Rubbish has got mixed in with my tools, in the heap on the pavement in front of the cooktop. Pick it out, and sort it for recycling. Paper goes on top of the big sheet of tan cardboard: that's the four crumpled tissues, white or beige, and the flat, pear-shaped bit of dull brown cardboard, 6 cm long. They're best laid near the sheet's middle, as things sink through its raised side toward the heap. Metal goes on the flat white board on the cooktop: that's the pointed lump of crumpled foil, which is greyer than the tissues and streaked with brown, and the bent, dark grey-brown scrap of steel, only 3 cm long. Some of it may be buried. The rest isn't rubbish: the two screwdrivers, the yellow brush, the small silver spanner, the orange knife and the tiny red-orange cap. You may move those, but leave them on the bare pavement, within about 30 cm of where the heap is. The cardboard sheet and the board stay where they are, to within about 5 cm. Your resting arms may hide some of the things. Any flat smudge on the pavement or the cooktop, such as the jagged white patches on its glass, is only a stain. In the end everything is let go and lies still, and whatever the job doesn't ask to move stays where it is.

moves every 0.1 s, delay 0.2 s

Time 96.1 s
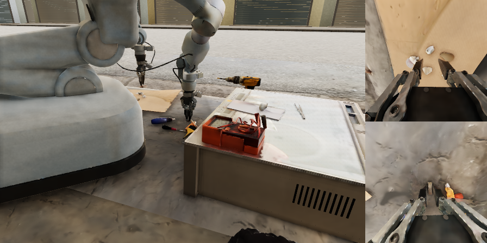C523 R506627544500600501570501429015e519501469 L434604642500600500484500401039e405445620

R500499500500500500495
R500499500500500500495
R500500500500500500495
R500494500500500500504
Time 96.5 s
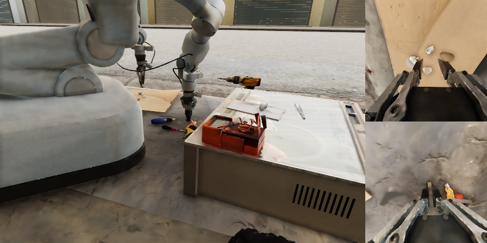C523 R506627544500600501570501429009e519501469 L434604642500600500484500401039e405445620

R500488500
R501476501
R500468501
R500459503
R499455503
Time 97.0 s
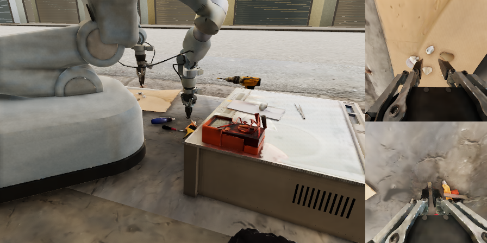C523 R506621544500600500570500428009e522499467 L434604642500600500484500401039e405445620

R499463504e510492491
R499474503e506496494
R497488501
R499496501
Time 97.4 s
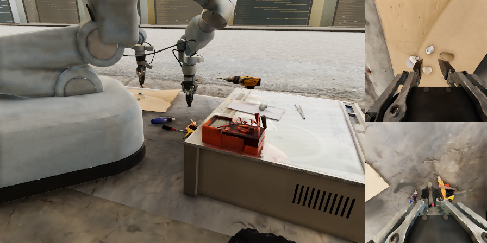C523 R506606544500600501570500429009e527494464 L434604642500600500484500401039e405445620

hold
hold
R501490500
R501480500
R503461499
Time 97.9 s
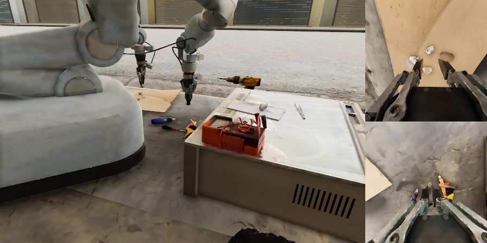C523 R506604544500600501570501429009e528493463 L434604642500600500484500401039e405445620

R504447496
R512439490
R516437483
R527447469e528456466
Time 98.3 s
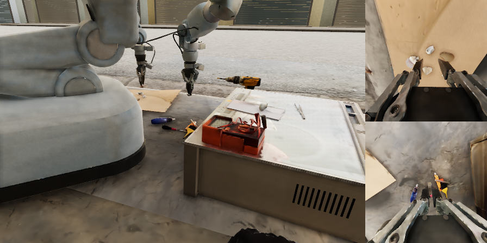C523 R507588542500600500570500428009e533487458 L434604642500600500484500401039e405445620

R532457461e526454458
R540475451
R540487449
R540496445500499500500
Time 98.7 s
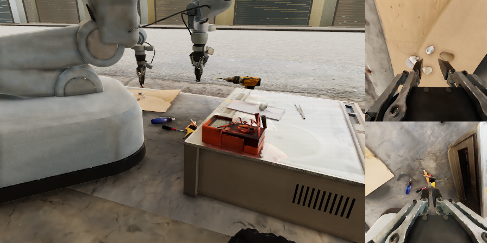C523 R518569528500600501570501428009e542472443 L434604642500600500484500401039e405445620

R540498446e501474445
R540499445e498474448
R542499444
R542500444
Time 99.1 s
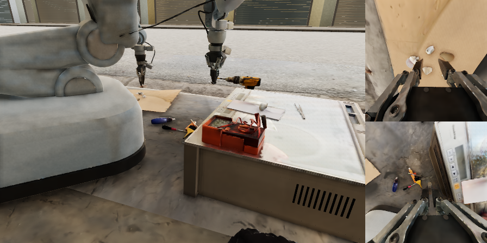C523 R534567506500600502571501429009e543462420 L434604642500600500484500401039e405445620

R542499444499499500500e500424487
R546501443e498431495
R548505442497501498500
R534516456
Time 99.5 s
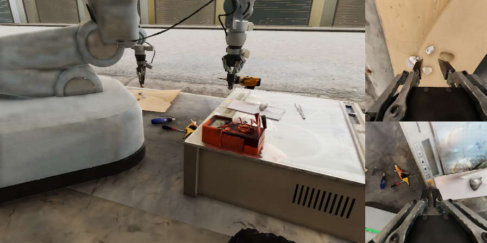C523 R548567485498600503572503431009e541444408 L434604642500600500484500401039e405445620

R524524468
R509524484e504499512
R502521492e506494520
R501510498499499499518
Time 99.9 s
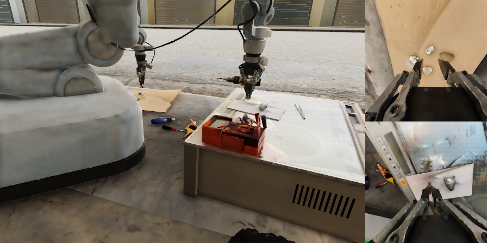C523 R560574470500600501571501430009e540435407 L434604642500600500484500401039e405445620

R502503497500500499518
R501501499500500500514
hold
hold
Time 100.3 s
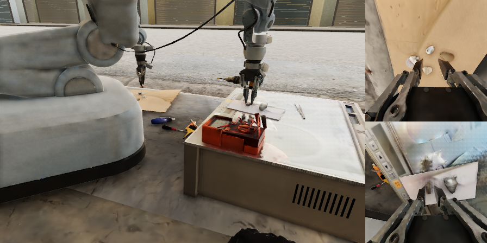C523 R561577469500600501571500430024e541434411 L434604642500600500484500401039e405445620

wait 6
R499491500
R500482500
R502470501e495472499
R502463501e493465500
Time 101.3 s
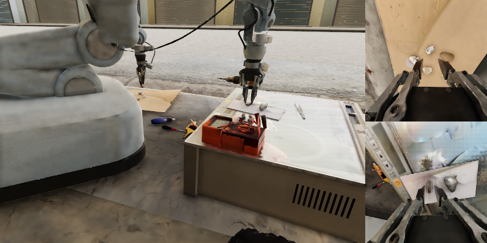C523 R560576469499600501571501430025e541433411 L434604642500600500484500401039e405445620

R502469501
R501478501
R499490500e497485505
R501495500e499489507
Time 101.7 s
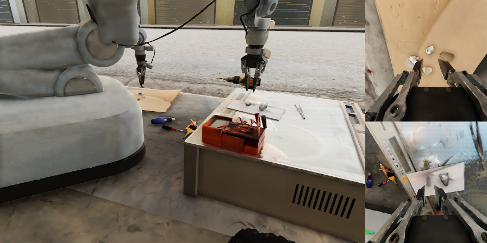C523 R561564469500600501571501430025e539423410 L434604642500600500484500401039e405445620

hold
hold
hold
hold
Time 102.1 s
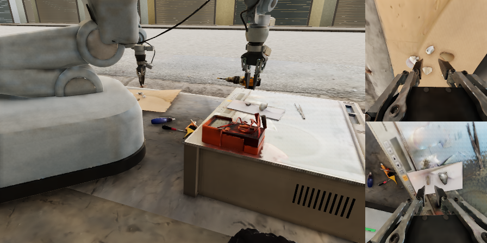C523 R561563468500600501571500430025e538420411 L434604642500600500484500401039e405445620

hold
hold
hold
hold
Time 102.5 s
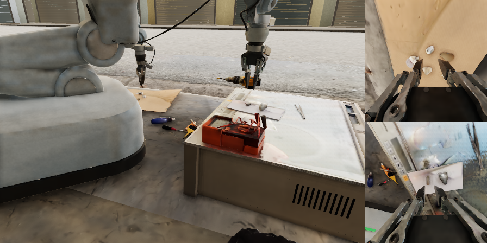C523 R561562469500600501571501430025e538420411 L434604642500600500484500401039e405445620

hold
hold
hold
hold
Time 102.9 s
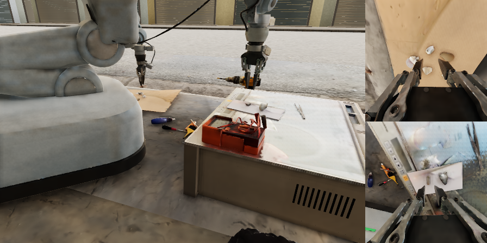C523 R561562469500600501571500430025e538420411 L434604641500600500484500401039e405445620

hold
hold
hold
hold
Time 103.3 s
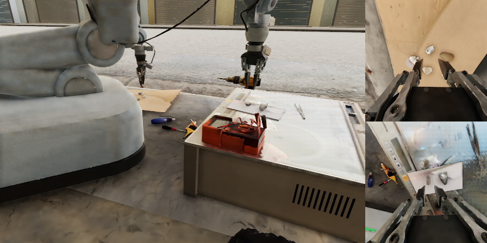C523 R561562469500600501571501430025e538420411 L434604641500600500484500401039e405445620

done
